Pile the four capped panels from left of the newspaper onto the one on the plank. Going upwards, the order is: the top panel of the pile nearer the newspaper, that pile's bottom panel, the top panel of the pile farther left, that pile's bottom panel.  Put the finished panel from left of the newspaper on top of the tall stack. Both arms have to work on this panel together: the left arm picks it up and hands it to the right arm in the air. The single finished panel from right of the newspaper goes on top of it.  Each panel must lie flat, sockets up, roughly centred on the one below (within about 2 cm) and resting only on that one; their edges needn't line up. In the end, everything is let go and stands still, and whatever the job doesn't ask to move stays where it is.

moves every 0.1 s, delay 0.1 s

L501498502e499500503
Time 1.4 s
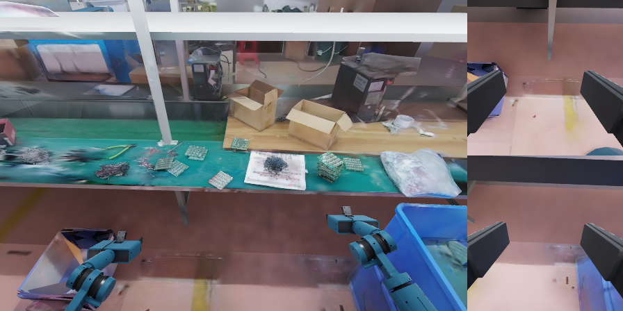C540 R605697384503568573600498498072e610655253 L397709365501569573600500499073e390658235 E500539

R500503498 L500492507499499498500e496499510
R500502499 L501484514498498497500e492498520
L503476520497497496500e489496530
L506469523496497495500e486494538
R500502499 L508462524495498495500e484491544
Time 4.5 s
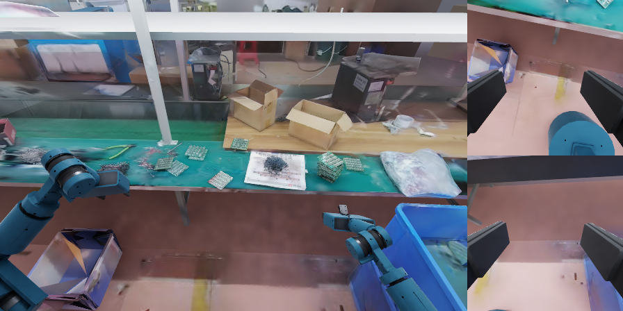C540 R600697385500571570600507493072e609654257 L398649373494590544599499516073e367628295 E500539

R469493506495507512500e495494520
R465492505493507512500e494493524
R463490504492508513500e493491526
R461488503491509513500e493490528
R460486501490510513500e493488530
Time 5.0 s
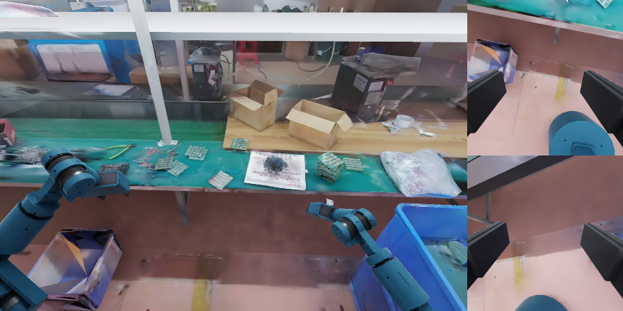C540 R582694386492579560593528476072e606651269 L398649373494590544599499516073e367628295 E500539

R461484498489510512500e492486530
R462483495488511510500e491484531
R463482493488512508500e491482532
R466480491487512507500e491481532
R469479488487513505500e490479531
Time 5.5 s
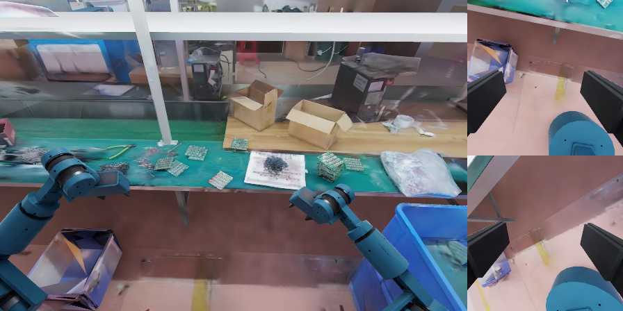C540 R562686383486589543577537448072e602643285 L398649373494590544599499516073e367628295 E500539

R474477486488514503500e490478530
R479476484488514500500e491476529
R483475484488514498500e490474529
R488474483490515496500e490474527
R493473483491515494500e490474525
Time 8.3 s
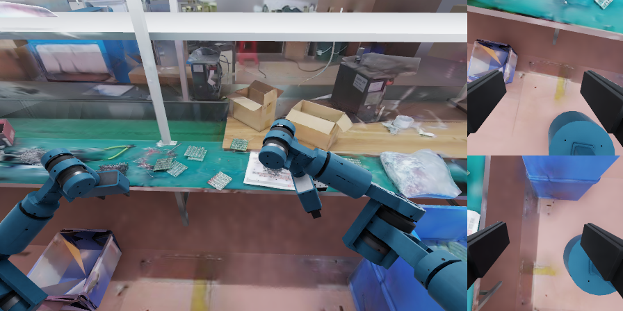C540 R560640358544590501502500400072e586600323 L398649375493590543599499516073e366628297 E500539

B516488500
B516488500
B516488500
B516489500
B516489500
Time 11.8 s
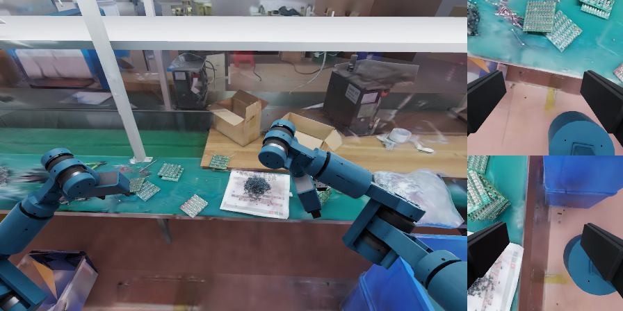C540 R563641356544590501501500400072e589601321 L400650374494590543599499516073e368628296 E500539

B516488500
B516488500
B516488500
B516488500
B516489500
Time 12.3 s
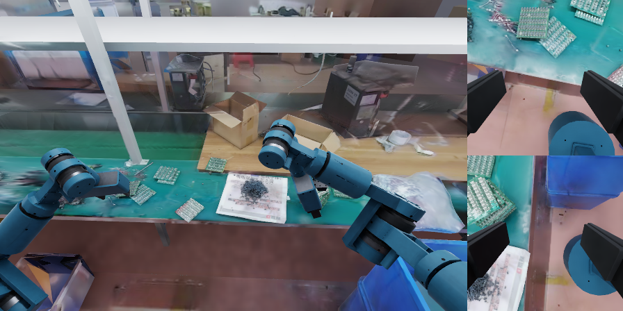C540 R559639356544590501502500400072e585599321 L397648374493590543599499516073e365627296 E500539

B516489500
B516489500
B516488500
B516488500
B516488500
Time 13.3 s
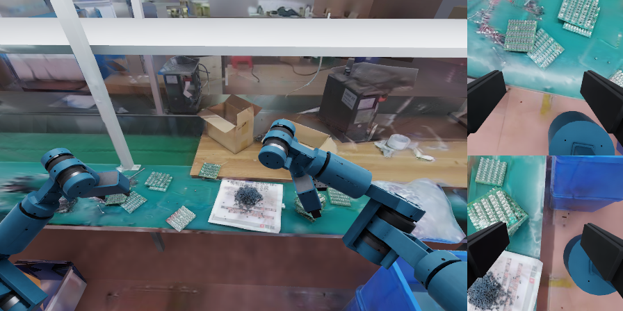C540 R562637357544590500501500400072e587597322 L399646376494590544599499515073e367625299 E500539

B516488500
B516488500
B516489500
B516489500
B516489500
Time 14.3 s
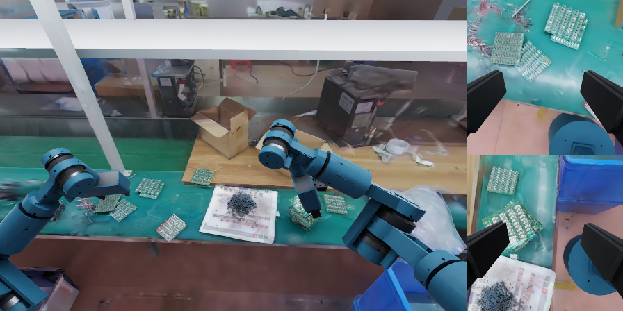C540 R564638356544590500501500400072e590598321 L402647374494590544599499516073e369625297 E500539

B516489500
B516489500
B516489500
B516488500
B516488500
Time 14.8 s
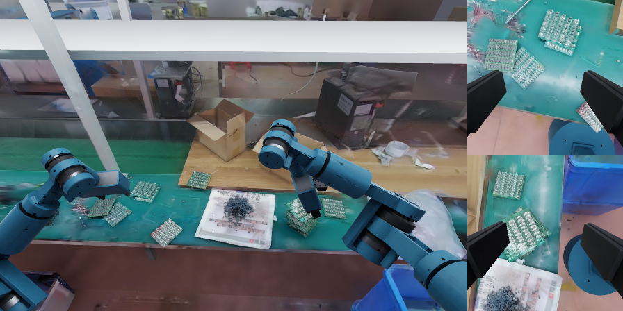C541 R563642359544590502503500400072e590602324 L400650373493590543598499518073e370629295 E500539

B516488500
B516488500
B516489500
B516489500
B516489500
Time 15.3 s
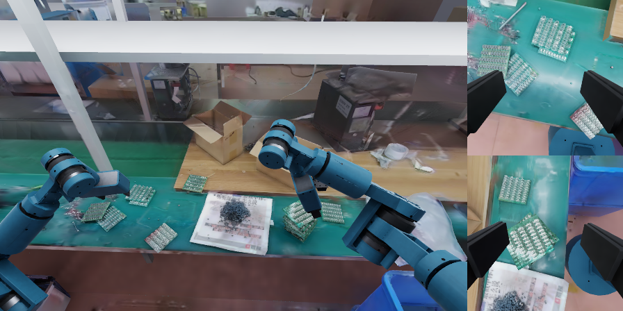C541 R558642352544590501502500400072e585602317 L396650369493590543599499517073e365629291 E500539

B516488500
B516488500
B516488500
B516488500
B516489500
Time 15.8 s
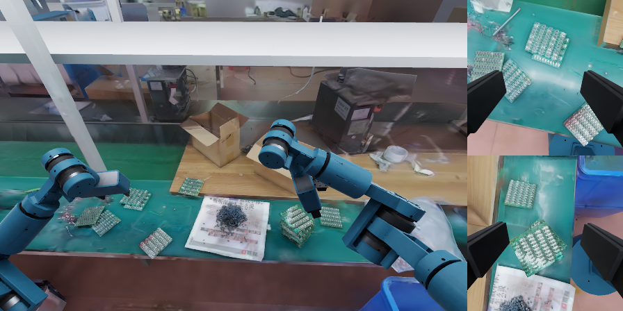C540 R561640357544590501501500400072e587600321 L398649375494590544599499516073e367627297 E500539

B516489500
B516489500
B512491500
B508494500
B504497500
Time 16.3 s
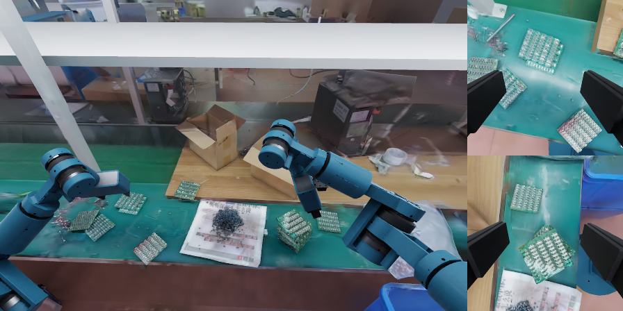C540 R558641358544590501502500400072e584601323 L396650376493590543599499516073e364628298 E500539

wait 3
L500501501e500500500
L500504504499497499500e502499503
L501507508498494499500e506497506
L502510513497492499500e509495509
L503513516497489498500e512494512
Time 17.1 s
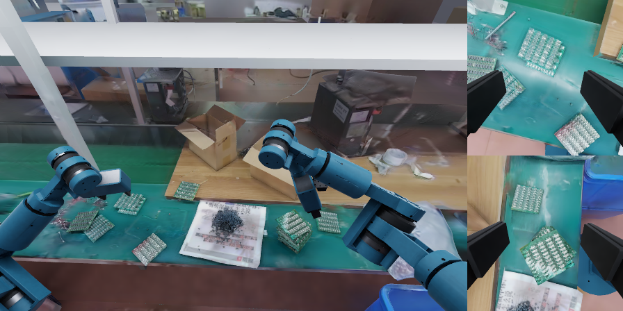C539 R559634355544590500500500400072e584594320 L396645378492591541598499521073e366620300 E500539

L503515518496487499500e514493514
L503517519496486499500e517490516
L503517520496484499500e518489517
L503518520496483500500e520487518
L502518520496482501500e522485519
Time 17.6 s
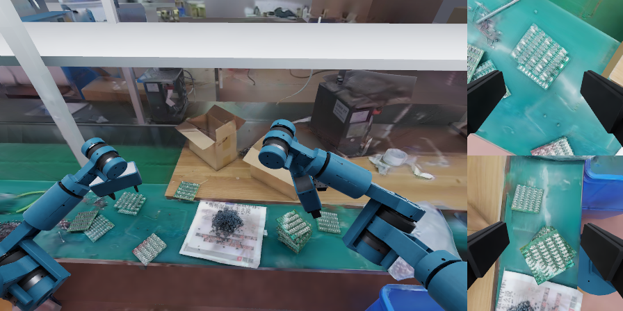C539 R559634355544590500500500400072e584594320 L398654387484594531588499547073e374616307 E500539

L500518517496481501500e523484519
L500516515497481502500e523483518
L498515514498481503500e523481518
L497512512498481504500e523480517
L495510508498482505500e523479516
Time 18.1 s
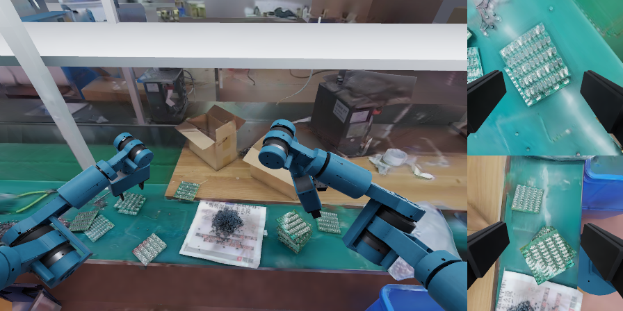C539 R559634355544590500500500400072e584594320 L397664396472594517565506576073e386607317 E500539

L494508506499483505500e522480514
L492505504500483505500e521480512
L492503502500484505500e520481511
L492501500501486505500e518481509
L492499499501488505500e515484507
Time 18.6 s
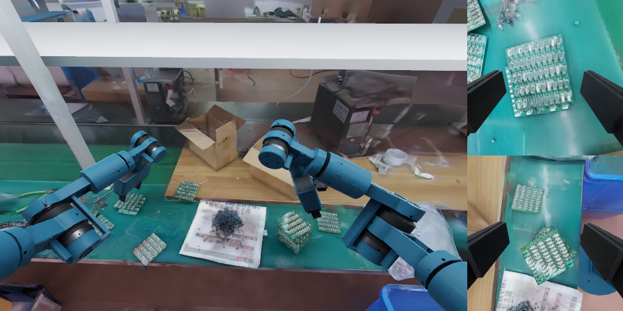C539 R559634355544590500500500400072e584594320 L393668398460591505537511592073e397596324 E500539

L491499498501490505500e514485507
L493497499501492504500e512487505
L495498499500494503500e510489504
L498498499500496502500e506493502
Le501499500
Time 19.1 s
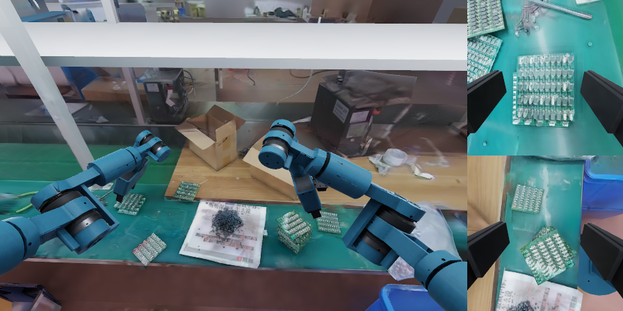C539 R559634355544590500500500400072e584594320 L389667397452588499521512597073e403591326 E500539

hold
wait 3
L501506500502501497500
L501512500503502495500
L499514499501500497500
L501511501
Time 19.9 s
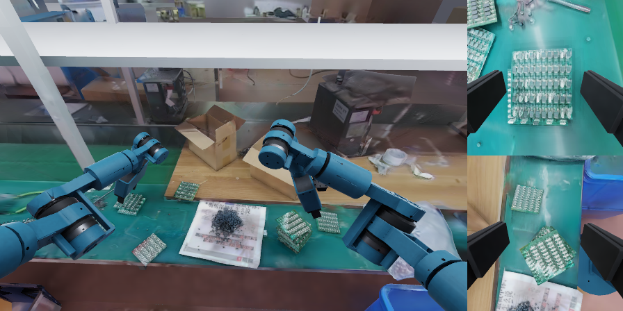C539 R559634355544590500500500400072e584594320 L389670397456590502522509597073e400594325 E500539

L502507502
L500506501
L500504500
L500502500
L498502497
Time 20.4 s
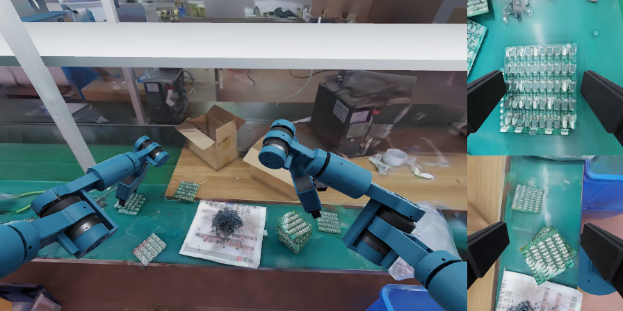C539 R559634355544590500500500400072e584594320 L389673397456590502521509597073e401593325 E500539

L497502495
L496503494
L498501495501500500500
L499501496502500499500
L499502496502500499500
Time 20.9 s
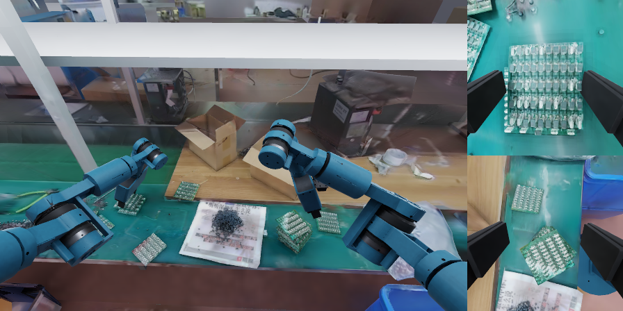C539 R559634355544590500500500400072e584594320 L389673396457590503522507597073e397598323 E500539

L498503497504500499500
L499503498505500499500
L498504498505500499500
L499504499505500499500
L499503499
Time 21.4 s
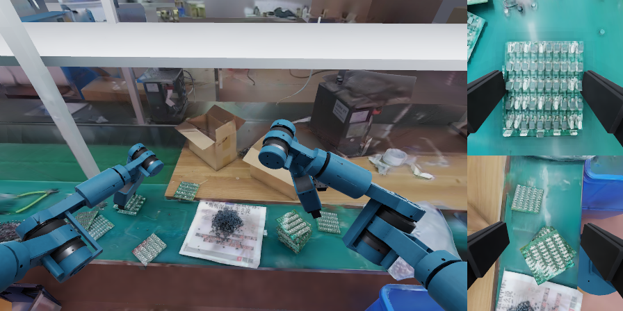C539 R559634355544590500500500400072e584594320 L389675395458590511522499598073e391606319 E500539

hold
L499500500500500500473
L499500500500500500473
L500500500500500500477
L500500500500500500477
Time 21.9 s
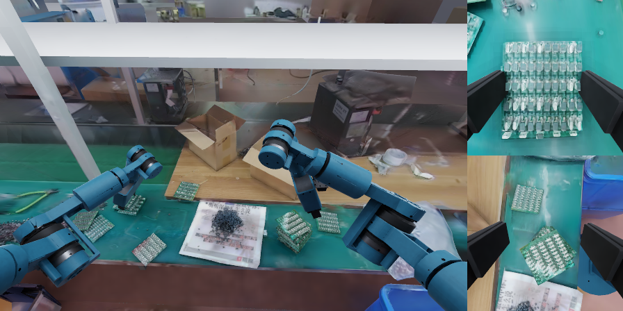C539 R559634355544590500500500400072e584594320 L389675395459590512522497597069e390607317 E500539

L501498500500500500477
L503495501
L501494501
L498493500
L499489500
L500486500
L500488501
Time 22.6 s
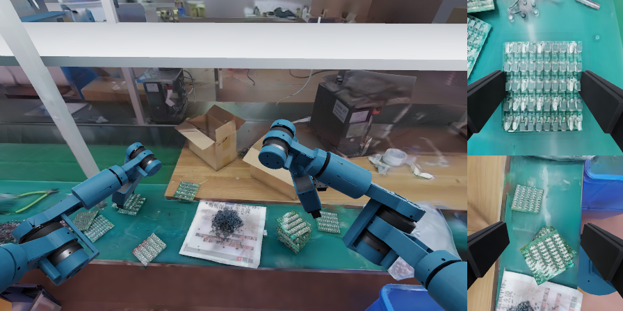C539 R559634355544590500500500400072e584594320 L389671394458590511522498598069e389607318 E500539

L500495501
hold
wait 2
L512499504500505500490e506498502
L545497514499517499490e521495505
L583493524499531499490e539490509
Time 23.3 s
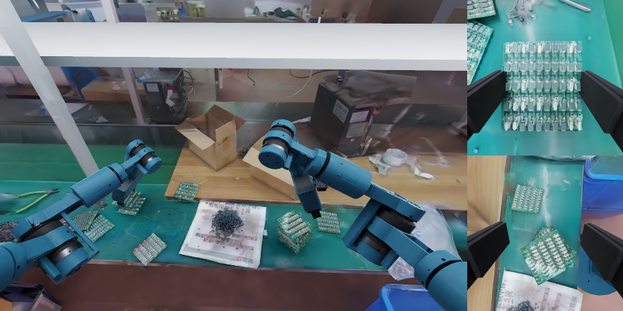C539 R559634355544590500500500400072e584594320 L393669396460590514528498596069e391605318 E500539

L607488526500539499490e549486509
L612483521501540500490e551485506
L598481514502534501490e544485504
L564486506502522501490e529489502
L525494502501508501490e512496500
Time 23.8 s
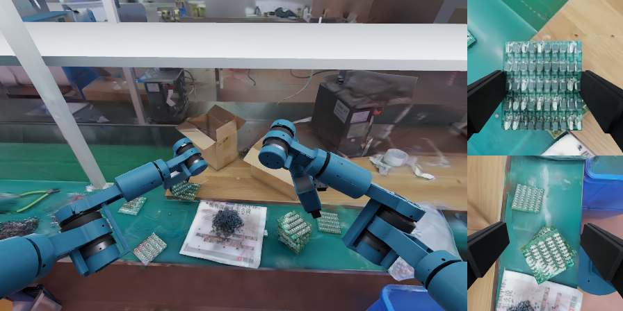C539 R559634355544590500500500400072e584594320 L444662406476590536581498559069e413599322 E500539

L504499500
hold
hold
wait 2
L501506500
L502511501500501500490
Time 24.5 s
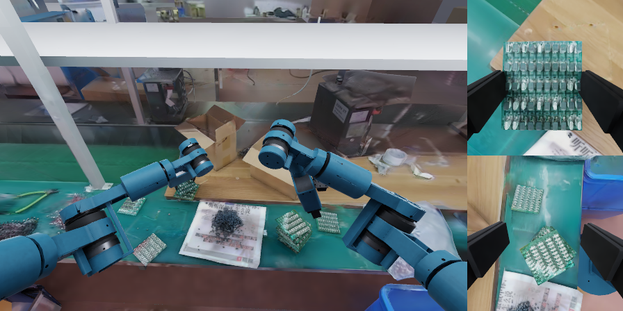C539 R559634355544590500500500400072e584594320 L447661406477590538583498556069e415598321 E500539

L501514501
L501511500
L501507499
L500505500
L500504500
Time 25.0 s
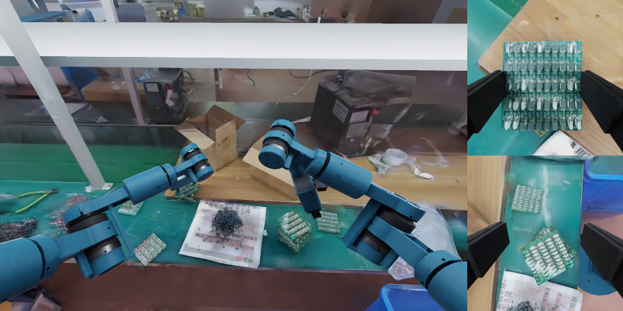C539 R559634355544590500500500400072e584594320 L447666407477590538583498555069e416599321 E500539

L500503500
hold
hold
L501500500500500500514
hold
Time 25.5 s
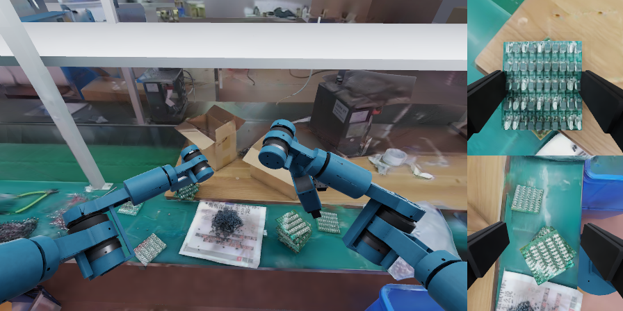C539 R559634355544590500500500400072e584594320 L447668407477590538583498555070e416600321 E500539

hold
hold
hold
hold
L498498500
L497495501
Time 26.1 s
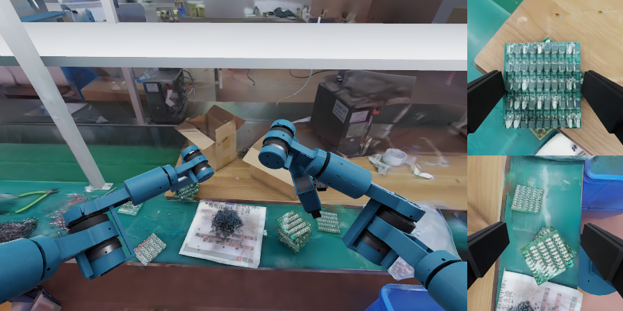C539 R559634355544590500500500400072e584594320 L448668407477590538583498555074e416600321 E500539

L498493501
L500492500
L500489500
L500486500
L500485501
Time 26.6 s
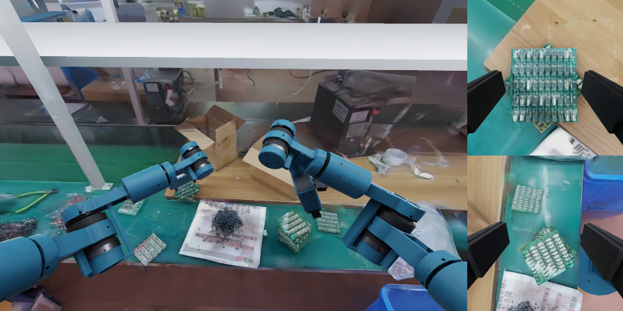C539 R559634355544590500500500400072e584594320 L447663406477590538583498555074e416599321 E500539

L500491501
L500491500
L500487500
L500485501
L500491500
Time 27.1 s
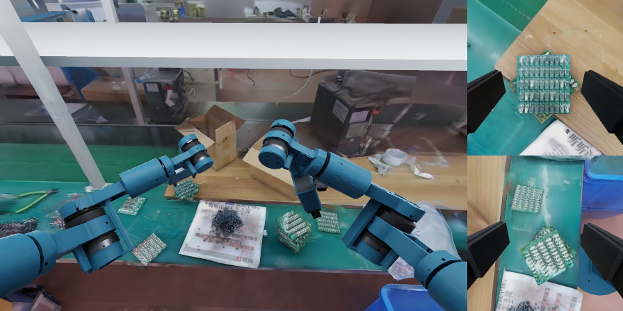C539 R559634355544590500500500400072e584594320 L447657407477590538583498555074e415597322 E500539

L500491500
L499487500
L500485501
L500490501
L500490500
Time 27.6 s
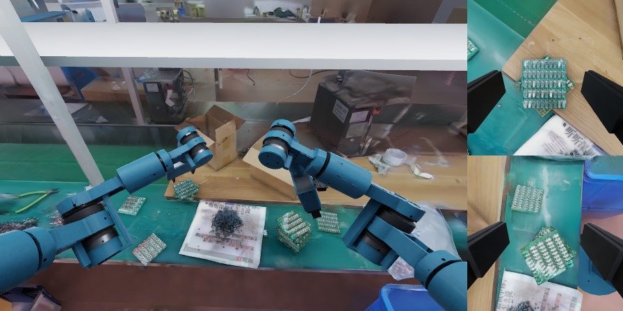C539 R559634355544590500500500400072e584594320 L447651407477590538583498555074e415594324 E500539

L500488500
L500486501
L500490500
L500496500
hold
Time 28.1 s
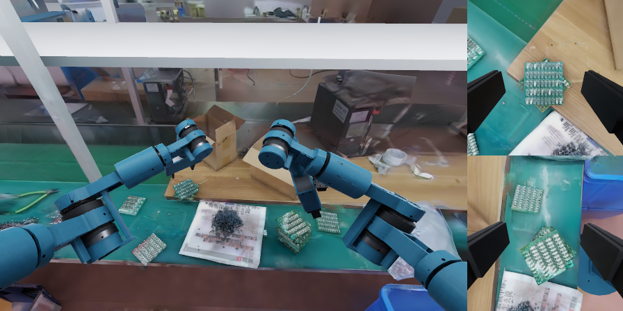C539 R559634355544590500500500400072e584594320 L447646407477590538583498555074e414593324 E500539

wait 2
L498502500499501499500e497501500
L490510500498504499500e488508498
L480518499498508499500e477516496
L471526498497511500500e467523492
L463530496497514500500e460526489
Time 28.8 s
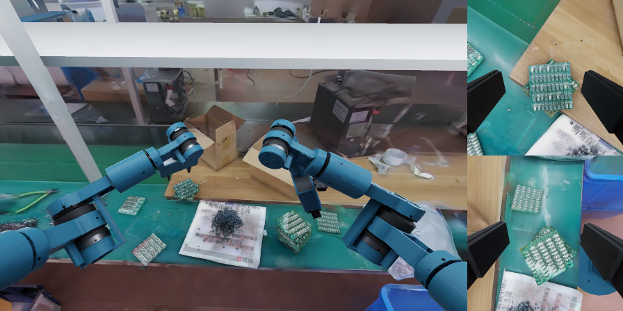C539 R559634355544590500500500400072e584594320 L442651407481591537588499547074e407597323 E500539

L456531493497516500500e452529484
L450531490498517501500e448529479
L447527488499517501500e446527475
L446522486500518502500e446524472
L448517485502518504500e448520470
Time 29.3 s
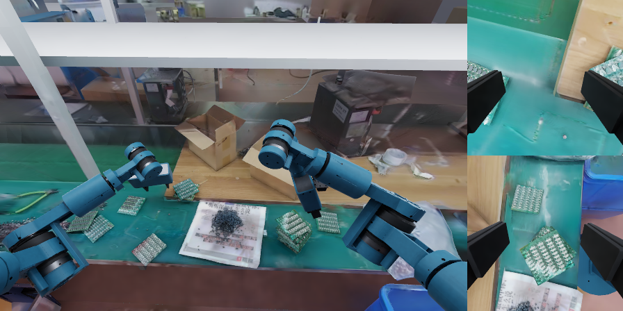C539 R559634355544590500500500400072e584594320 L418665403493592539599501516074e382611313 E500539

L452512484503517504500e452515470
L458507484502515504500e458510472
L465504485502512505500e466506477
L475502489502510504500e475503482
L485501493501506502500e485502489
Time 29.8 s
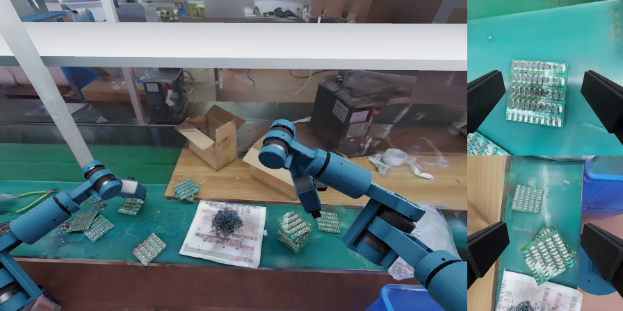C539 R559634355544590500500500400072e584594320 L397670395498590544599509487074e360617300 E500539

L494500497e494501496
hold
hold
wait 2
L504504498500502500500
L508509497500503499500
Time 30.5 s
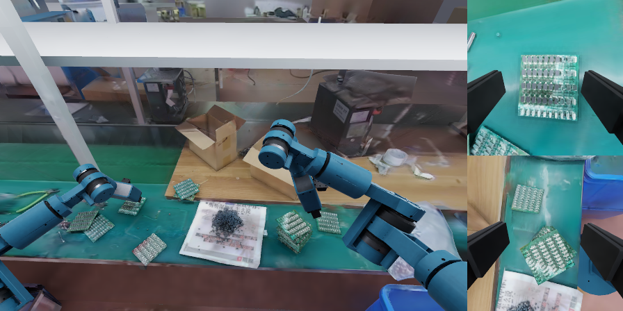C539 R559634355544590500500500400072e584594320 L394670394498589545598510483074e357618298 E500539

L505506497
L501507499
L501511500
L500511500
L500508500
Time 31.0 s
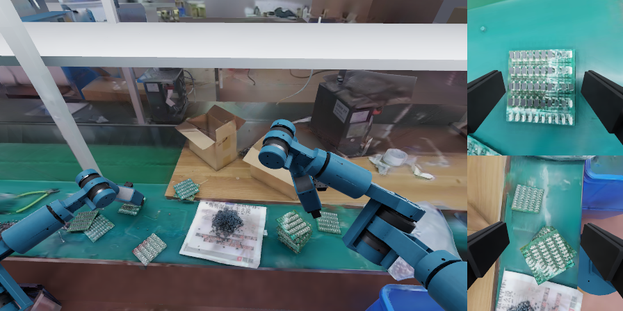C539 R559634355544590500500500400072e584594320 L396674394500589545598509481074e357620296 E500539

L500505500
L500503500
L497501500
L494500500
L494500500
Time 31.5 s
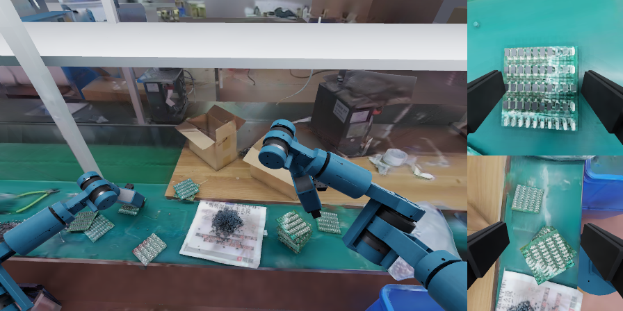C539 R559634355544590500500500400072e584594320 L396676394500589545598509481074e357620296 E500539

L495500501
L496500501500500498500
L496501500499500497500
L497502500499500496500
L498502501499500495500
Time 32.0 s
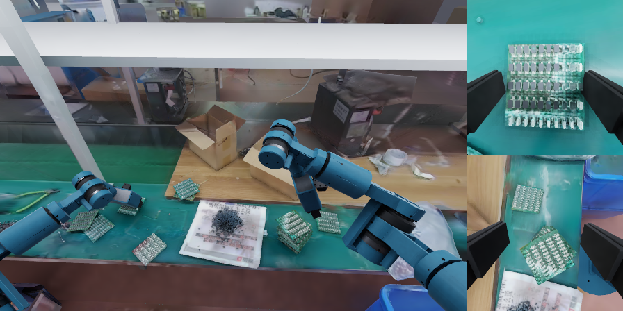C539 R559634355544590500500500400072e584594320 L394677394503590544598506480074e355619295 E500539

L498502500499500495500
L498502500499500495500
L499502500
L499500501
L499499501500500501471
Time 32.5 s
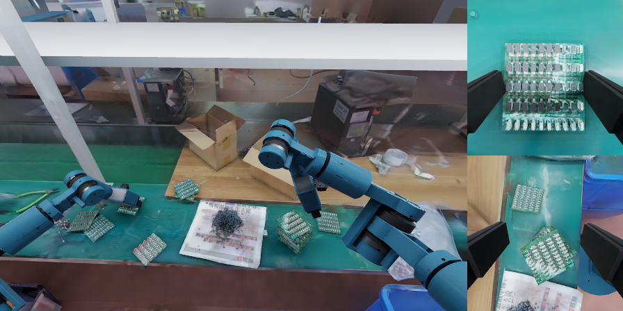C539 R559634355544590500500500400072e584594320 L393678394511590543598498480074e353619294 E500539

L499498501500500501471
L500499500500500500477
L500500500500500500477
L500498500500500500477
L501495500
L501494500
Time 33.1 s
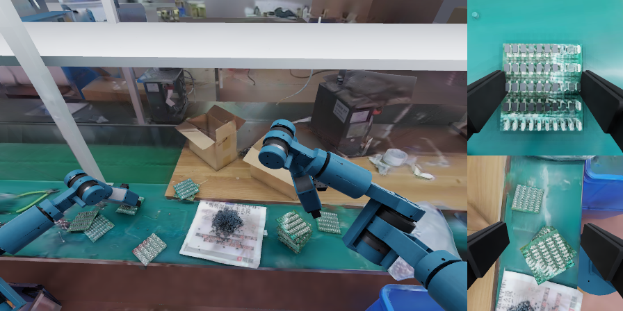C539 R559634355544590500500500400072e584594320 L393677394510590543598499480069e353619294 E500539

L500493501
L500490500
L500486500
L499485501
L500488501
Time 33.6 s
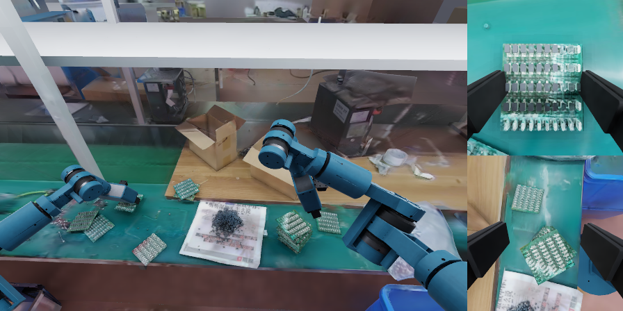C539 R559634355544590500500500400072e584594320 L393672394510590543598499480069e353617295 E500539

L500489500
L500487500
L500485500
L500488500
L500488501
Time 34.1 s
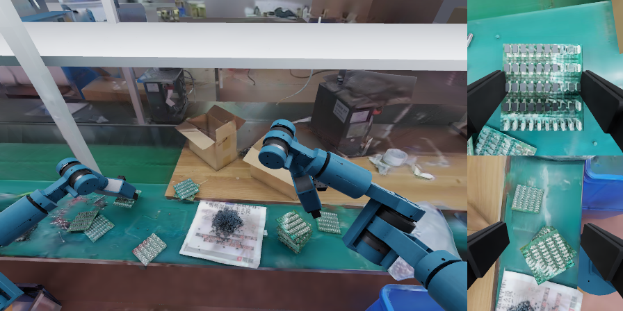C539 R559634355544590500500500400072e584594320 L393666394510590543598499480069e352615297 E500539

L500487501
L500485500
L500488500
L500495501
hold
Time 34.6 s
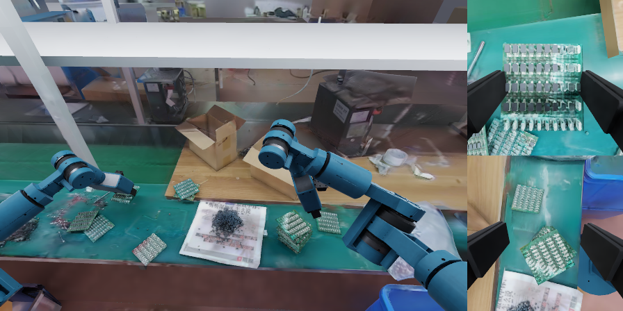C539 R559634355544590500500500400072e584594320 L393660394510590543598499480069e351612299 E500539

hold
hold
L511503504e508501504
L540510513499501498490e530504517
L577514522498504498490e556503531
L602510526499506499490e574497538
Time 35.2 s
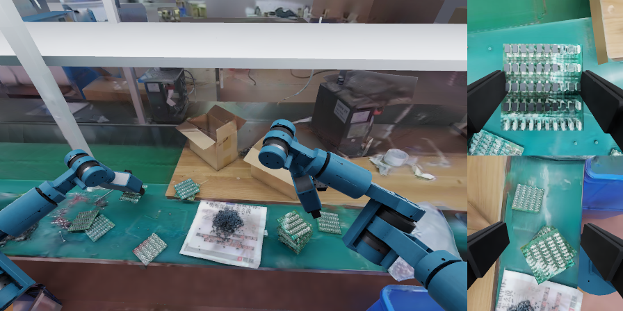C539 R559634355544590500500500400072e584594320 L404663398511590541598498479069e360613303 E500539

L609500523500507500490e579490536
L596493516501507501490e571486528
L564492509502505501490e546488516
L526496503e518494506
L505498501
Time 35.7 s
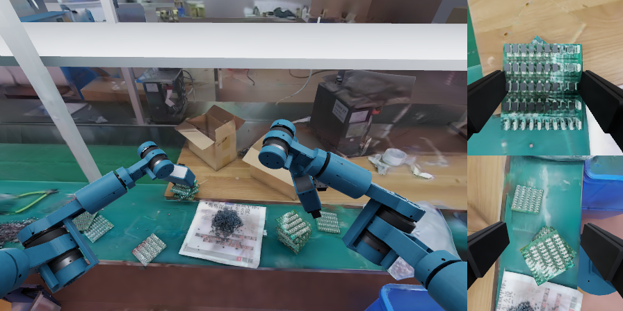C539 R559634355544590500500500400072e584594320 L448663406515590541595499469069e391609317 E500539

hold
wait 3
L501503500
L502506500
L501506500
L500505499
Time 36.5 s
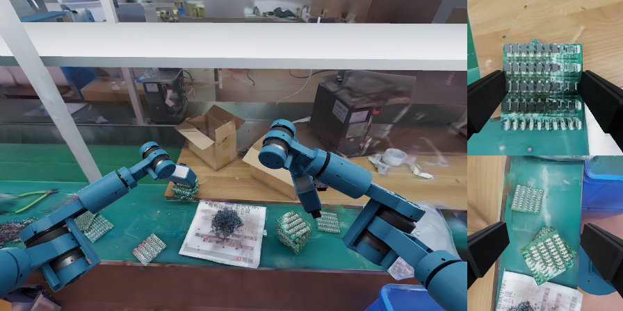C539 R559634355544590500500500400072e584594320 L448663407514590541595499470069e392609317 E500539

L500504499
L500503500
L500502500
L500501500
L500501500500500500514
